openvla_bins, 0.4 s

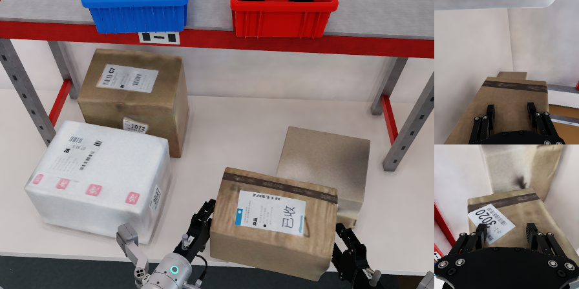R 234 185 797, -26 -58 77, -5 80 59, 50. L -12 144 836, 42 -51 75, 7 -81 -59, 49. Camera 868, 0 -61 -79

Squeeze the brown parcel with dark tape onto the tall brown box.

123 87 82 128 128 126 176 121 88 82 128 127 127 176
